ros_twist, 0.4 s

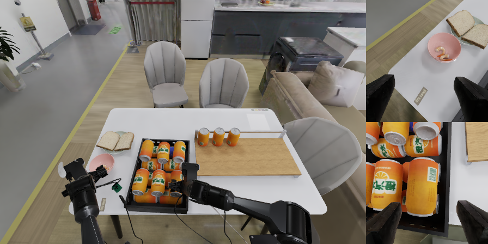R 249 72 169, 48 23 -85, 5 -97 -24, 74. L 242 464 228, 50 43 -75, 65 -76 -1, 83. Camera -82 75 895, 70 0 -71, 1 -100 1

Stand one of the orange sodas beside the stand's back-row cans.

right_twist: {linear: {x: -0.003, y: 0.050, z: -0.049}, angular: {x: -0.06, y: 0.01, z: -0.08}}
right_gripper: {position: 0.073}
left_twist: {linear: {x: 0.000, y: 0.001, z: 0.000}, angular: {x: -0.01, y: 0.00, z: 0.01}}
left_gripper: {position: 0.083}
